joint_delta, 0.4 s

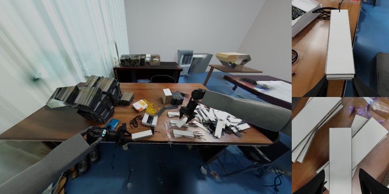R joints -82 -57 92 93 -20 0 84, 553 -228 38, -28 33 -90, 83 56 -5, 49. L joints 1 63 -20 -123 34 25 45, 431 153 15, 19 -82 -54, -98 -22 -1, 35. Torso joints -520. Base. Camera 154 60 534, 82 -1 -58, -1 -100 0

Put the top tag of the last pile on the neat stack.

R503500502500502502497501 L500500500500500500500493 B500500500
